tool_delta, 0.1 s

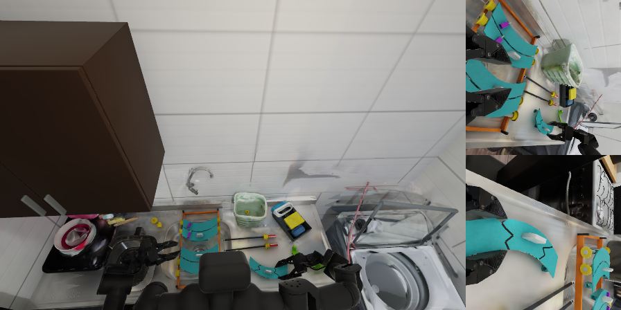R 297 1326 355, -77 62 -13, -17 0 99, 51. L -260 1135 414, 78 47 42, 48 0 -88, 40. Camera 1352, 2 72 70, 100 -3 0

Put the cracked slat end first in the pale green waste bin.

R511500492500500501460 L500500500500500500500
